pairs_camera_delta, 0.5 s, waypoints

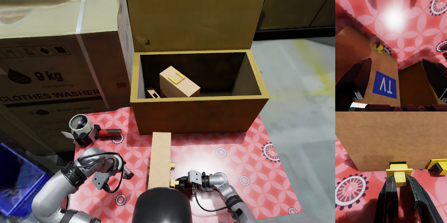R 43 300 857, -95 15 29, 4 -83 56, 16. L -162 212 767, 20 37 91, -71 -58 40, 79. Camera 899, 0 -55 -83

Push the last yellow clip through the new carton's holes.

R: position x=-13 y=+1 z=-1 rotation rx=+0.1 ry=-0.2 rz=-0.1 grip=-16 | L: position x=+0 y=+0 z=+0 rotation rx=+0.0 ry=-0.1 rz=+0.0 grip=+1
